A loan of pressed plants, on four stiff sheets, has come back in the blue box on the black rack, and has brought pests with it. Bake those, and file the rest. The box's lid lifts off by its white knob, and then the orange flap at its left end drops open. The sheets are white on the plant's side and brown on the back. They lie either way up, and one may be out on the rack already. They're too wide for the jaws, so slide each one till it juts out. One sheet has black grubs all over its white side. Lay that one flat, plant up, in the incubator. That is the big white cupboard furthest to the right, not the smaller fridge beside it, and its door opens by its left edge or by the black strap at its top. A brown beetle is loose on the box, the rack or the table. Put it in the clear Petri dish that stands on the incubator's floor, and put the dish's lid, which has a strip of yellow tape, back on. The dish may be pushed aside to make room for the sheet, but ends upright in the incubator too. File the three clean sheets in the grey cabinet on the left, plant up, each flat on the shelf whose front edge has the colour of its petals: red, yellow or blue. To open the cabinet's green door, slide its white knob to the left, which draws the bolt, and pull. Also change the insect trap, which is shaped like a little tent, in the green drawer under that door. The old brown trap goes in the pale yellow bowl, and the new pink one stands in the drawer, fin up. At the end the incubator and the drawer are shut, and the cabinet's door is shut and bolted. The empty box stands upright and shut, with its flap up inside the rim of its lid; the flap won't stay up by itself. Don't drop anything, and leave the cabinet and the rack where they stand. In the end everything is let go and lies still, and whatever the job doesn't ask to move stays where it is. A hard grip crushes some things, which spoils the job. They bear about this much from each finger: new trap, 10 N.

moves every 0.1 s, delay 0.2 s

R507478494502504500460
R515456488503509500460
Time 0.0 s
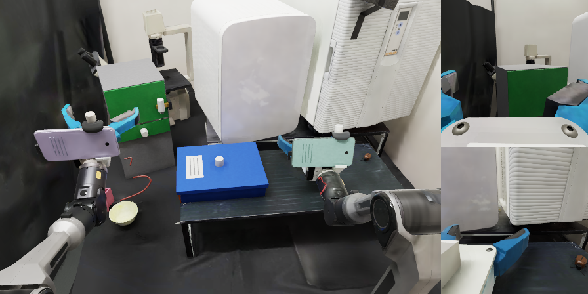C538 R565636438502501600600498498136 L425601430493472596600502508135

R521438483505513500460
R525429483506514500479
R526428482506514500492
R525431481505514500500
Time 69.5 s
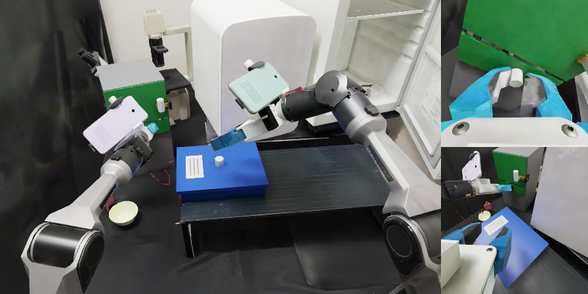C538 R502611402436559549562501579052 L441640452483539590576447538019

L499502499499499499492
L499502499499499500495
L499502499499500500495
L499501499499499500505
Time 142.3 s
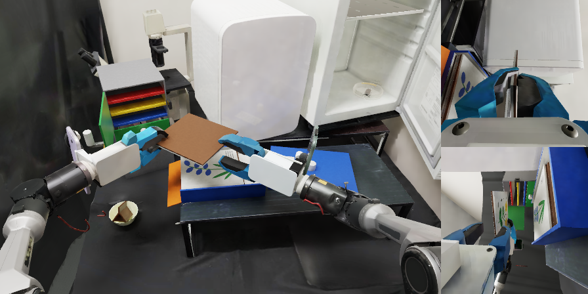C538 R500611394417496555498600503043 L468612409561504579502400503005

R488504505500497500500
R494503503
R498501501
R500502502
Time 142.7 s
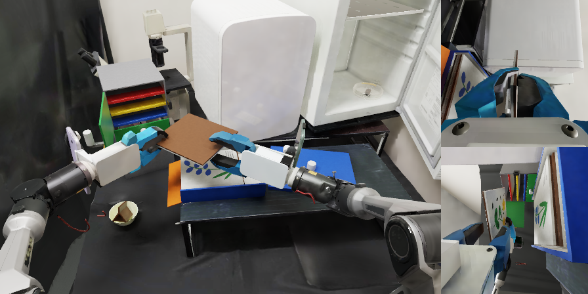C538 R495611396414496551497600504043 L468613409561504579502400503005

R501502502
R501503502
R500502501
hold
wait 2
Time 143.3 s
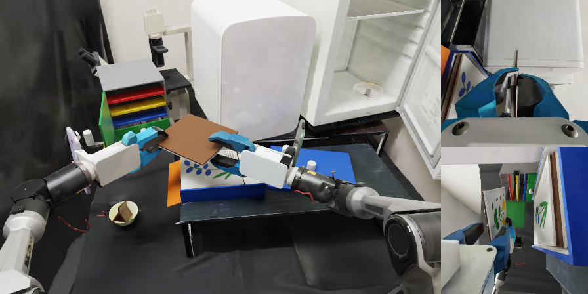C538 R495612396414496551497600503043 L468613409561504579502400503005

R500501501499500500460
R500501501499500500460
R500501500500500500472
R500501500500500500492
R500500500500500500495
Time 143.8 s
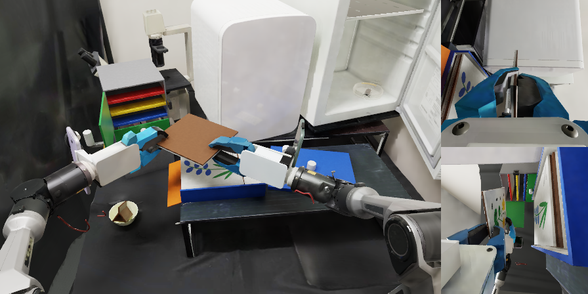C538 R495612396414496551497600503006 L468613409561504579502400503005

R500500500500500500494
R500500500500500500494
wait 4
L500500500499500500536
R500499500 L500501500499500501536
L489501487499494501525
R500496498 L478501474500488502506
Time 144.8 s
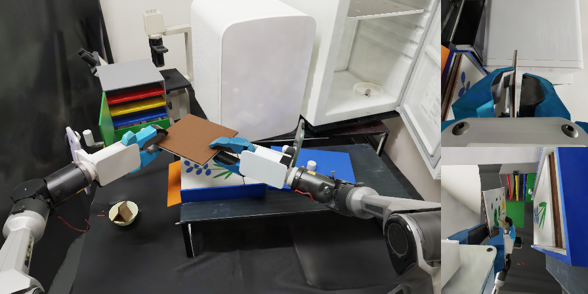C538 R495612396414496551497600503006 L468612409561503579501400504034

R500496498 L465508469500482501500
R500496498 L456517473499478501500
R515483490496500502494 L446525480498475501500
R530469482492502502494 L440528485498472500500
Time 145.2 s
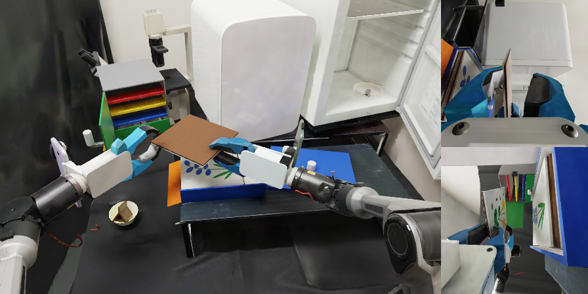C538 R495612397414497551497600502006 L460611399549501587501400501040

R537466483482511513494 L437529487499471500500
R536472488475519524494 L436529487500470500500
R536483498465522536494 L436529486500471501500
R540489508459522543494 L435528484500471502500
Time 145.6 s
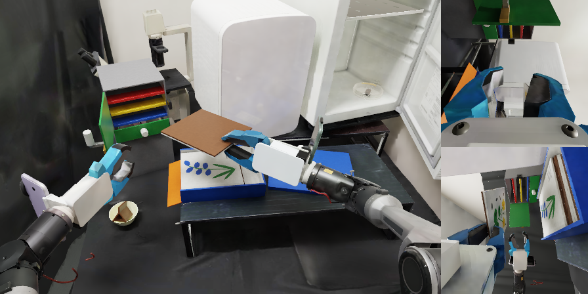C538 R505602390420494559486598490006 L442619393521501598498400501040

R542490512456518548494 L438527484500472502500
R543490512456514550494 L441526484499473501500
R545492513459511551494 L460520490498482501500
R546494514461509551494 L479513495498491502500
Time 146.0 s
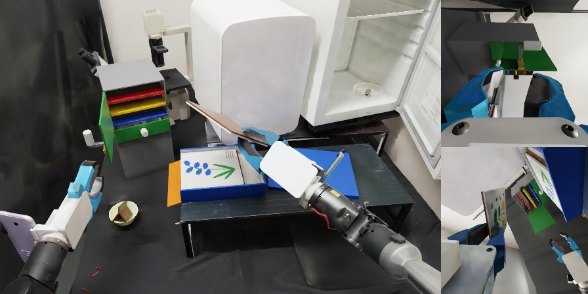C538 R516598392440491579436566460006 L422626389490499599498400498040

R551495517467510550494 L494507498498497502500
R556493518473511550494 L500505499498499502500
R562494517479512550494 L500506500498500502500
R568495516483514551494 L499507500498500502500
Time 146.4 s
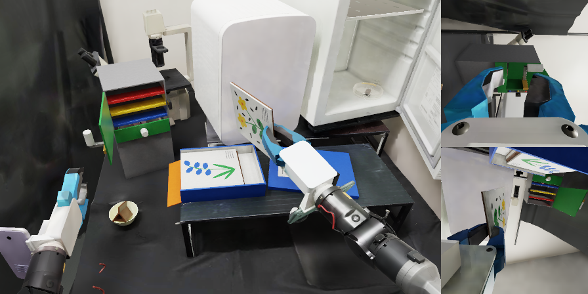C538 R532598397456495590410501456006 L417627387482499598497400498040

R570497513487514552494 L500506500
R570500510490514552494 L502504501
R568505509494513547494 L502502501
R565507508497512543494 L501502501
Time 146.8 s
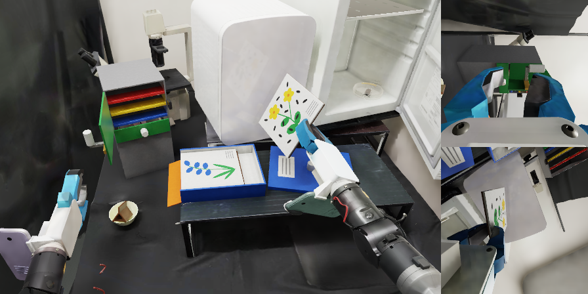C538 R556599402479493598422441479006 L417629387481500598498400500040

R560509511499510535494
R554512514499508528494
R548520520497504521494
R546523524496501517494
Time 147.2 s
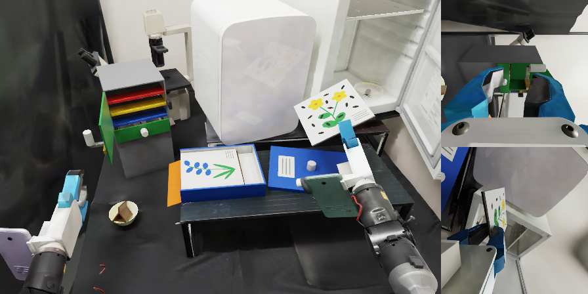C538 R580602405502490599455411492006 L417629387481500598499400500040

R546523526495497518494
R545520527494494519494
R544518526493489521494
R544518526492486523494
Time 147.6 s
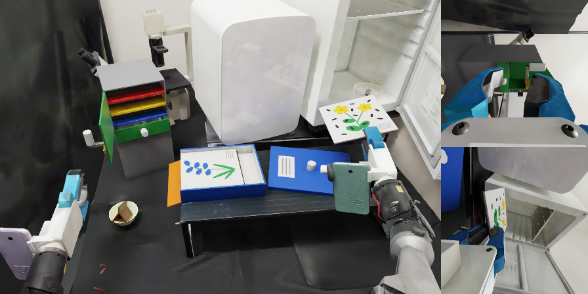C538 R599613413507498600479402500006 L417629387482500598499400500040

R526513517494489515494
R508506507497493507494
R498500501499496500494
R496497500501497498494
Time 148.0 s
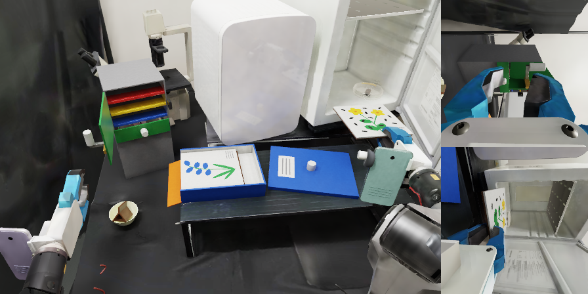C538 R611618419497505600501400505006 L417629387482500598499400500040

R500497500
R502498500
R502498500
R502499500
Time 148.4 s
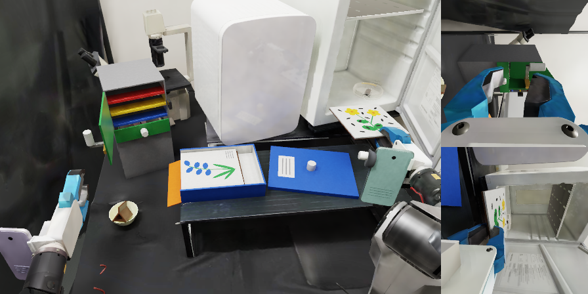C538 R609618419494505600501400505006 L417629387482500598499400500040

hold
hold
hold
hold
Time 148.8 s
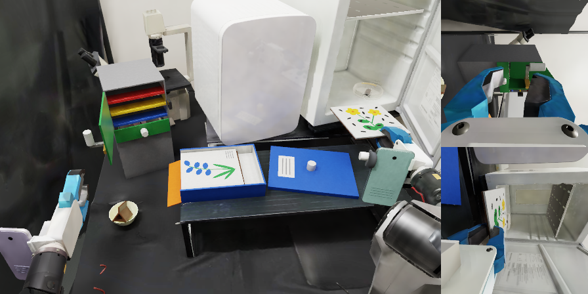C538 R610618419494504600499400504006 L417629387482500598499400500040

R501502511
R501504522500499501494
R502505530
R504506532500499502494
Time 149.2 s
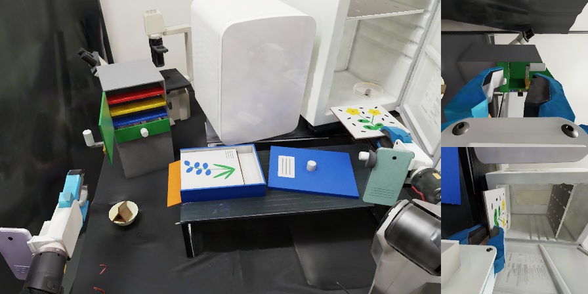C538 R610618422493505600499400505006 L417629387482500598499400500040

R504506533500498501494
R502507534500497501494
R499506534500497500494
R497504533500497500494
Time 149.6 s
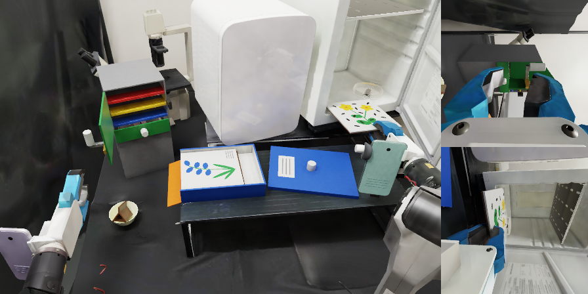C538 R610621433489505599500400505006 L417629387482500598499400500040

R495502531500497500494
R494501530500497501494
R494501527
R494501525500498501494
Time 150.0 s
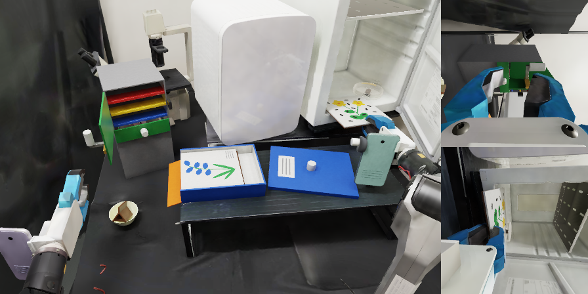C538 R609623443484505599499400505006 L417629387482500598499400500040

R495502523
R495503521501499501494
R497502513
R499501507
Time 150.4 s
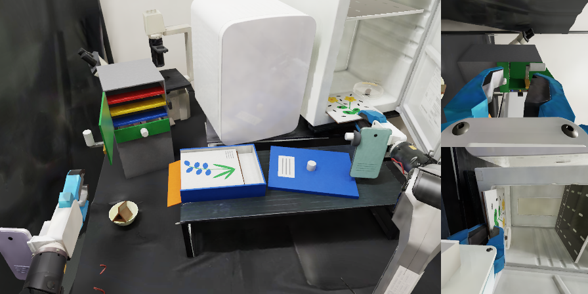C538 R607624451481504598499400504006 L417629387482500598499400500040

R500500502
hold
hold
R500501501499500501519
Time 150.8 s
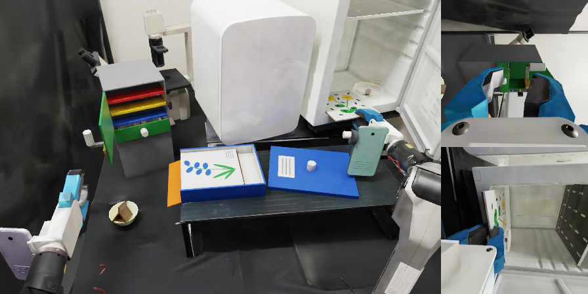C538 R606624453480504598499400504006 L417629387482500598499400500040

R501502501499501501519
R501502501499501500512
R500505500
R504505489
R507505478
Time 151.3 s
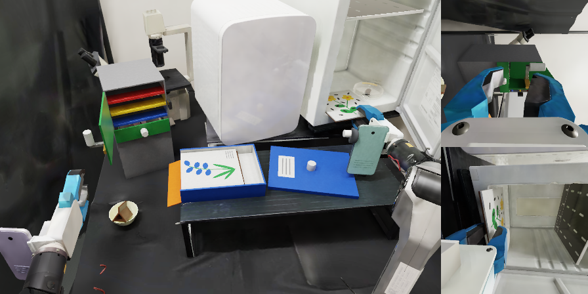C538 R606623453481503598500400503024 L417629387482500598499400500040

R509506469
R508507465
R503508476
R498507486
